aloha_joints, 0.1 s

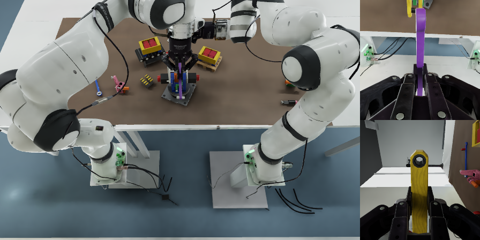R joints 24 4 -2 -125 105 107 -42, 480 34 294, -2 100 0, -1 0 -100, 23. L joints -6 -23 -45 -107 -25 80 -47, 192 22 342, -25 1 -97, 4 -100 -2, 10. Camera -294 6 982, 42 2 -91, 1 -100 -2
[-0.098, -0.402, -0.780, -1.866, -0.429, 1.391, -0.824, 0.11, 0.421, 0.070, -0.040, -2.187, 1.825, 1.868, -0.739, 0.26]

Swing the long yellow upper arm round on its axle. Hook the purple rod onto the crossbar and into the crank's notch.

[-0.100, -0.407, -0.763, -1.893, -0.436, 1.399, -0.787, 0.00, 0.421, 0.070, -0.040, -2.187, 1.826, 1.868, -0.739, 0.00]
